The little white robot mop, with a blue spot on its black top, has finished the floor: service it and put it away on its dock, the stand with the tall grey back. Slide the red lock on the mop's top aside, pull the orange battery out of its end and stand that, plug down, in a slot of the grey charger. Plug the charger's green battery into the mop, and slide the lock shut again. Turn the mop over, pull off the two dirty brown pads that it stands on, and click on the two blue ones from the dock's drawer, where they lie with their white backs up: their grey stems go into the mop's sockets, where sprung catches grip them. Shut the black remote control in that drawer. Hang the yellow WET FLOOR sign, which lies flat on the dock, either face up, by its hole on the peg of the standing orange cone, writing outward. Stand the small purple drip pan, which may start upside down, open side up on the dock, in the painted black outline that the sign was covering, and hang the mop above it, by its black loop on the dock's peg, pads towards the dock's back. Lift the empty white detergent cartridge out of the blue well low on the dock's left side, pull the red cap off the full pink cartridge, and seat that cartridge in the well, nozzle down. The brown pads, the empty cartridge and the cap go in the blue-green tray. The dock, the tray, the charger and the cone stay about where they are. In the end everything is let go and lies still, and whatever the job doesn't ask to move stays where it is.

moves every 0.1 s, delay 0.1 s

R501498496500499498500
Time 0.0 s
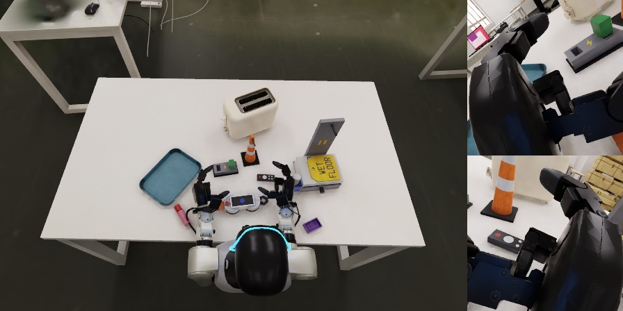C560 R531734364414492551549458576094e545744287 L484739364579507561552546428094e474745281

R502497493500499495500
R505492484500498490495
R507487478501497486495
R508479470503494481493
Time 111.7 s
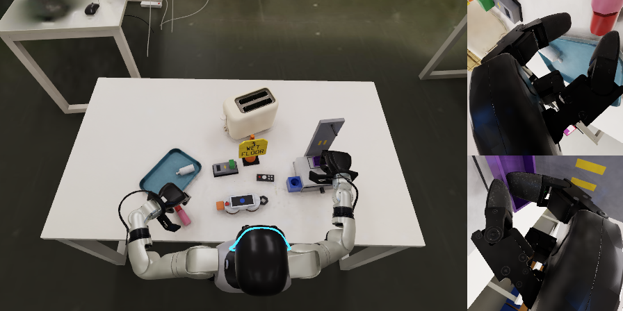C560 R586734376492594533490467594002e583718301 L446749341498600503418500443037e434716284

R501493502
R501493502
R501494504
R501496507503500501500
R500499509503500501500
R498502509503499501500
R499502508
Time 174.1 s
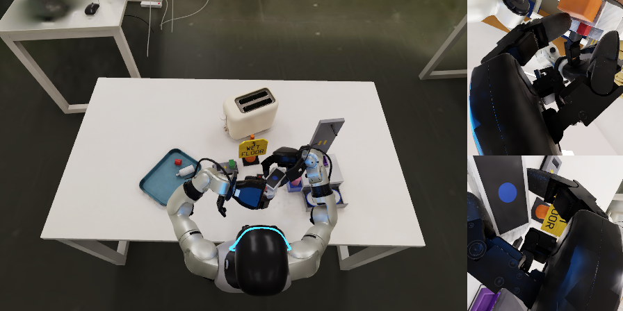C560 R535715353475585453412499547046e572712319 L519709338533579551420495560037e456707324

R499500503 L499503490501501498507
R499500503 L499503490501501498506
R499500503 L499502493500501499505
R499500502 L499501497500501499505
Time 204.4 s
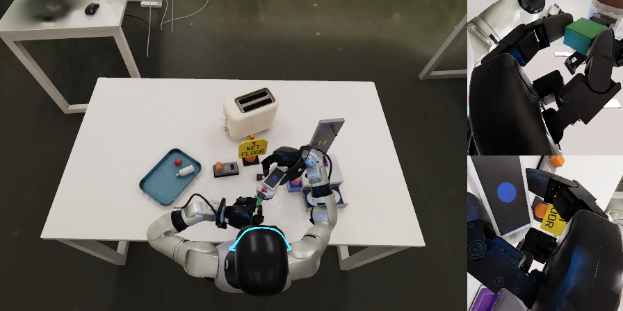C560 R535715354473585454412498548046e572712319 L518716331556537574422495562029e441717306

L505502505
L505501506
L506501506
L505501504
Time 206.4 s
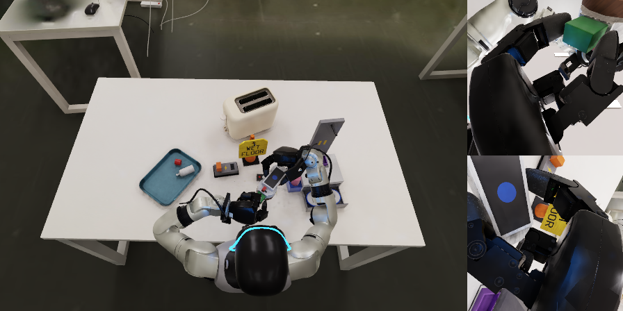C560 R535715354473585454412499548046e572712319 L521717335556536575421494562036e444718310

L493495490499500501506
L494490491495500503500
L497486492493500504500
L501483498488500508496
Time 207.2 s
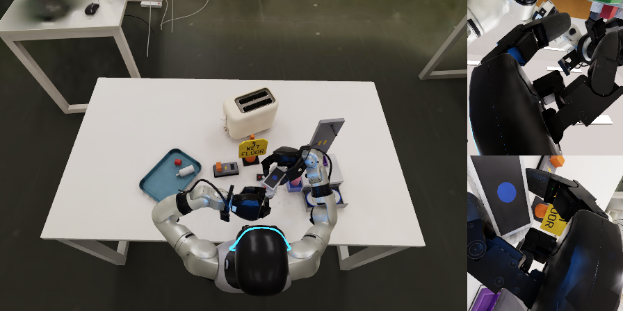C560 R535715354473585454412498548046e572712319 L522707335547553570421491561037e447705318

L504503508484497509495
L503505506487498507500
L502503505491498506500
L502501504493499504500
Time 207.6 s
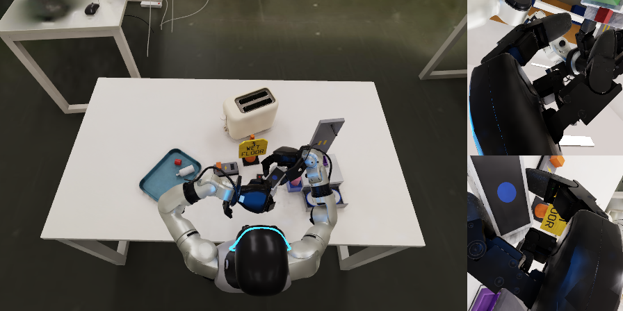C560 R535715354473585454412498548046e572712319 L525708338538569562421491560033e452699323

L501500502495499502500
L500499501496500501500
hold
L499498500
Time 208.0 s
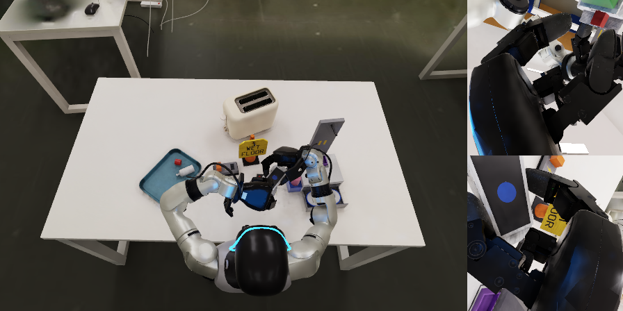C560 R535715354473585454412498548046e572712319 L525709339535573559420490560033e453697324

L500498499
L500497499
L500497499
L500497499
L500497499
L500497499
L500498500
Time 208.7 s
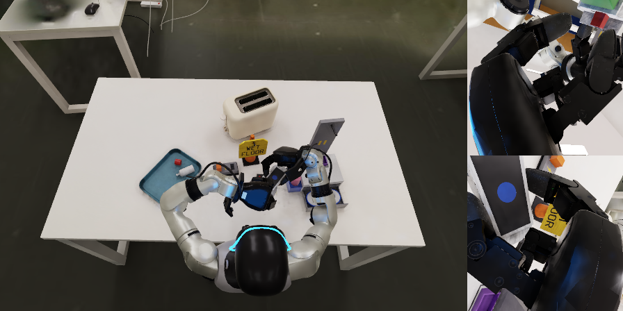C560 R535715354473585454412498548046e572712319 L525709339535574558421491560033e453697324

L500498500
L500498500
L500498500
L500498500
L500498500
L500498500
L500498501
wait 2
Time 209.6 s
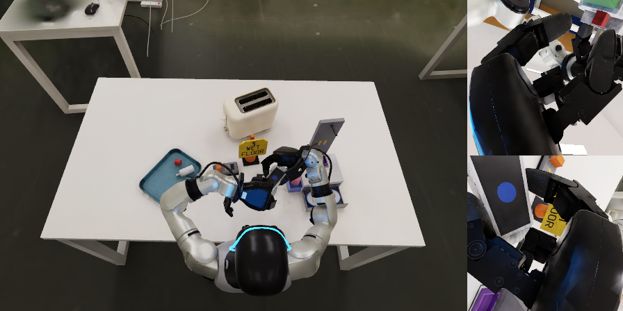C560 R535715354473585454412498548046e572712319 L525708339535574558421491560033e453697324

hold
hold
L501502501
L503505502501500499500
L502505502
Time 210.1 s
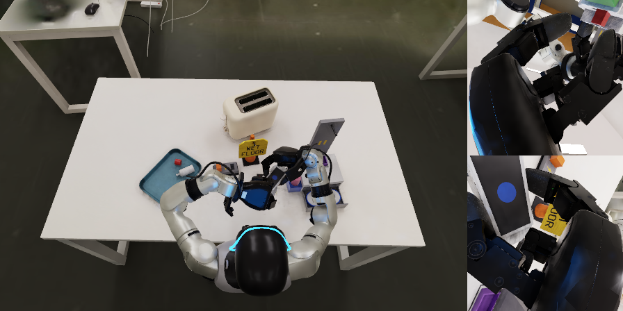C560 R535715354473585454412498548046e572712319 L525708339536574557421492560033e453697325

L502506503
L503506503
L504507503
L503507504
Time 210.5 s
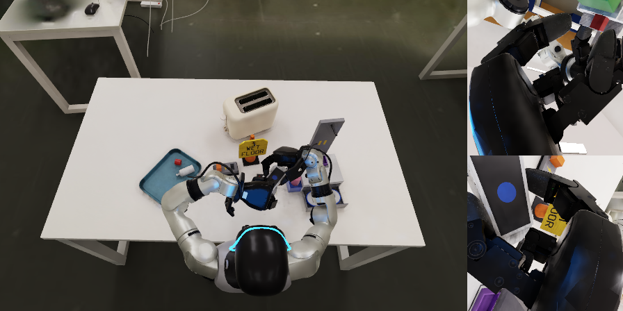C560 R535715354473585454412498548046e572712319 L526710339537573558421492560033e454698325

L502507506
L503506504
L504506501
L505504498
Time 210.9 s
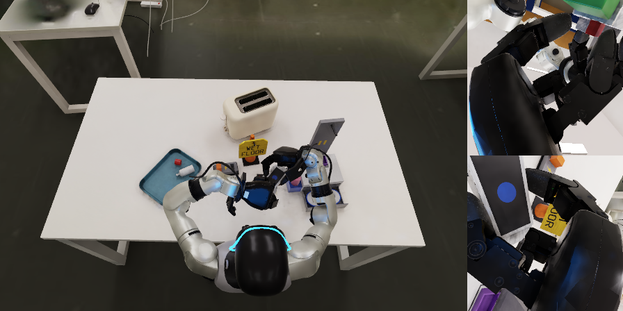C560 R535715354473585454412498548046e572712319 L527711340537573558421492560033e455699325

L505503498
L505502497
L505502495
L505502495
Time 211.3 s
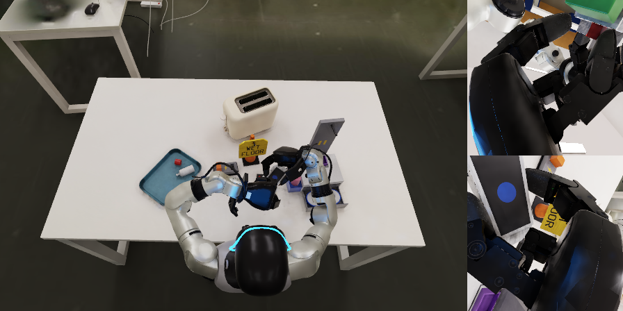C560 R535715354473585454412499548046e572712319 L529712340536573558420492559033e456700326

L505502494
L504501496
L503501496
L501501497
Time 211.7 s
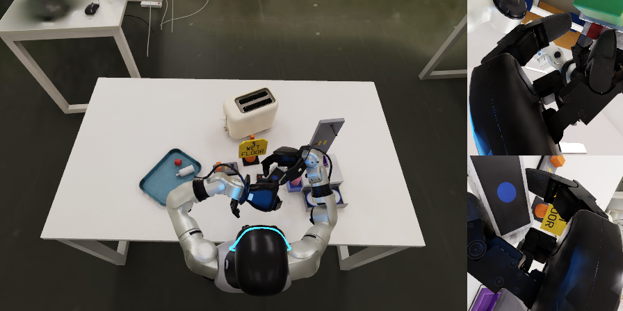C560 R535715354474585454412499548046e572712319 L530712339536573559420492559033e457700326

L501501498
L501501497
L501501498
L501501498
L501501498
L501501497
L501501497
L501501498
L501501498
L501501498
L501501498
L501501498
L501501498
L501501498
L501501498
L500498497
L499495496
L496489493
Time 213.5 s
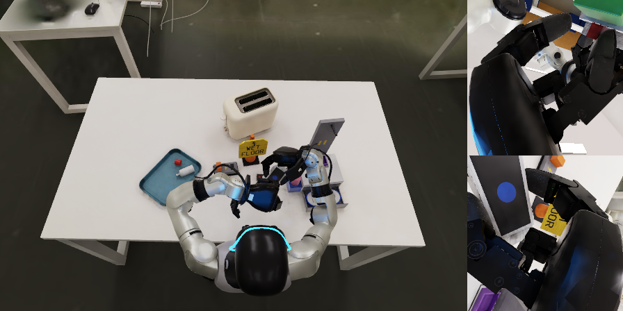C560 R535715354474585454412499548046e572712319 L530712339535573559420491559033e457700326

L493483490499500498500
R499498498500501502490 L487475489497497496500
R499497495499501503490 L481471490495492494500
R497493489499503507490 L477467491493489491504
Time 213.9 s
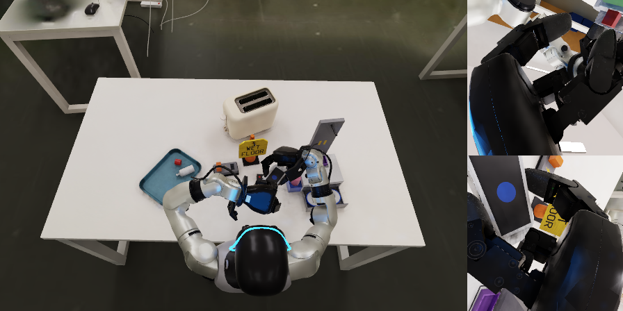C560 R534715354472584454413497549046e572712318 L527706336536573558419494558033e454697325

R496489486499504511490 L475466492491487489500
R496490487500503510490 L481474494493490491500
R494486485499504513490 L481475495491490490506
R493484481498506516490 L479474496489489489506
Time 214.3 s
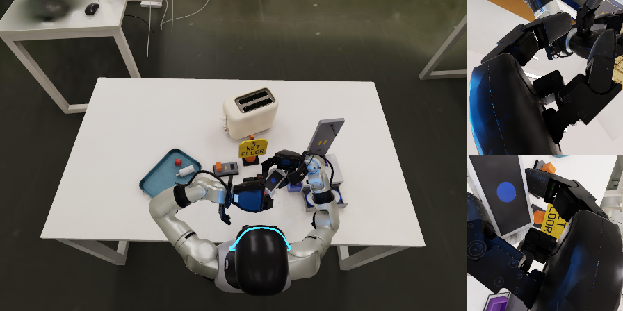C560 R533712350461580455416488552046e574716315 L519696333538574556413508548033e446694319

R492482480498507520490 L478472498485489486508
R491482484499507521490 L481472498484492484508
R492484491499508522490 L484475499483494483511
R492487496498508522490 L485476502483494483510
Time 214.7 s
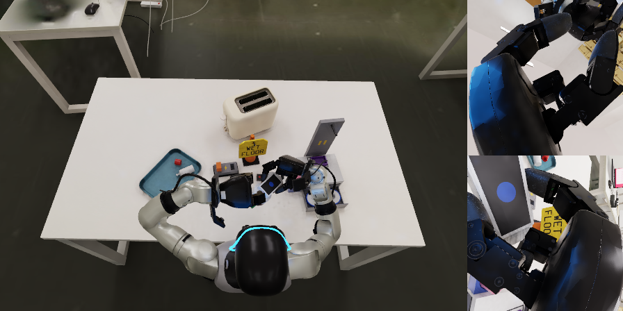C560 R530707344440567457426471560046e575721310 L513688331544576547411529536035e440693312

R492489499497508521490 L486479505483495483511
R492490501498507521490 L485481508482495483509
R492492501498507521490 L485484512482494483510
R491492502498507521490 L485485513482494484509
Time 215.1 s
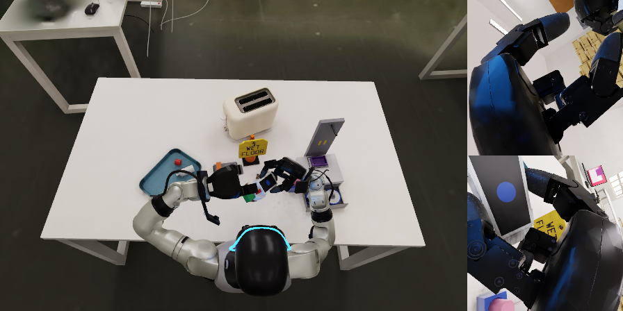C560 R527704344420547463442455568046e572727306 L508681332558574534418552524042e437694307

R491493503498507520490 L485487514483494484510e497509495
R491493503498507520490 L485487515483495484508e497510496
R491496507498507520490 L485489515483495484510
R491497511498507520490 L485490516482495484508
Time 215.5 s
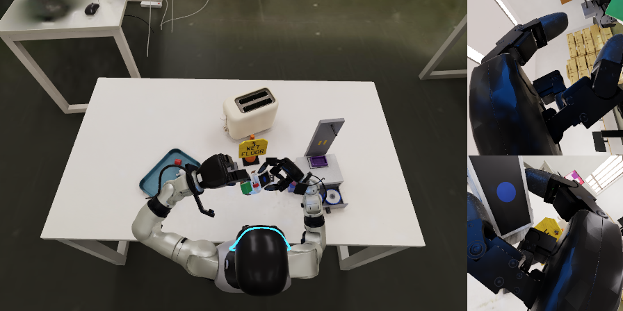C560 R524701346407524471462445575046e566733304 L503677337570568522430571507047e436697305

R490500518498507520490 L486495518482494484509
R490504523498506519490 L486497519482494484508
R490506523498505517490 L486501521483494485510
R489506521499504514490 L486503522483495485508
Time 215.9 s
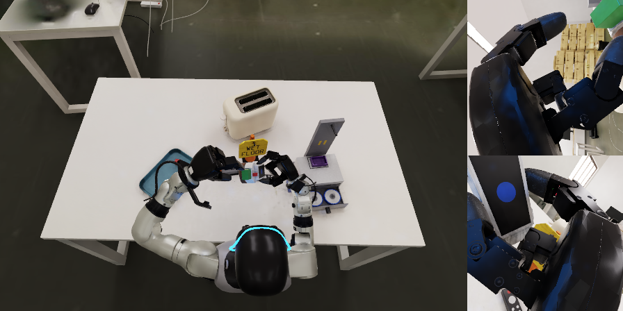C560 R522701353402497481486441580045e557737303 L499676342581557513445582487051e435700304

R490504514500502510490 L487505523483495485510
R490503508501501506490 L487507524482494485508
R492502501502499503490 L487509523482494485509
R492500497502498500490 L488510523482494485508
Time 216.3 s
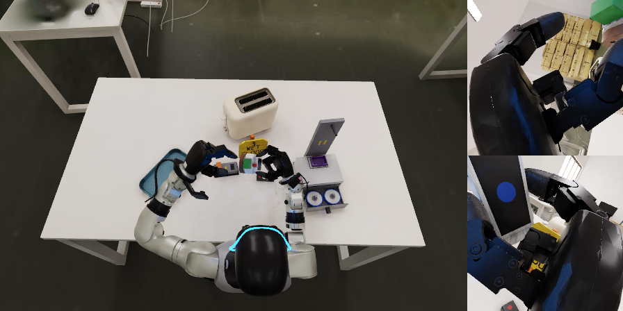C560 R521702360402484487499442582045e552738304 L495679350590542507462586467056e436705304

R493500495502497499490 L489514522482495485510
R492499495502497499490 L490517522482495486509
R492499494502497499490 L492522521482495486511
R492499494502497499490 L494525520482495487509
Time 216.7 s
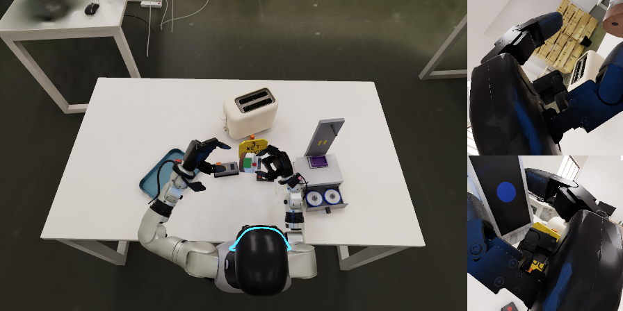C560 R521702360402483488500442581045e551738305 L492684358597525505482582446062e437710304

R492499494502497499490 L499529518482497487511
R492499494502497499490 L504531517482499488510
R492499494502497499490 L511533513484503490513
R492499494502496499490 L515533509486505492511
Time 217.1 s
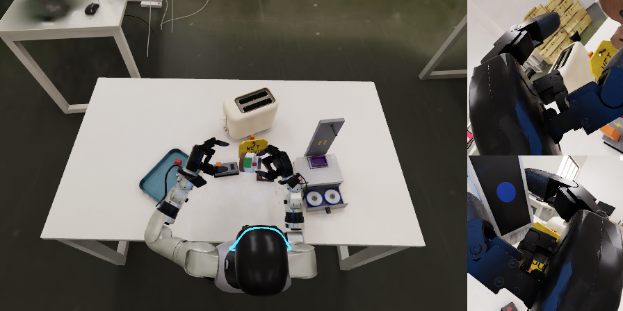C560 R521702360402483488500442582045e551738305 L492695364600509504496570429069e440717305

R492499494502496499490 L515529506489505494508
R494500495502497499490 L514523503492505496510
R495499495502498499490 L513519501494505497509
R495499495502498499490 L511516500496505498507e511512502
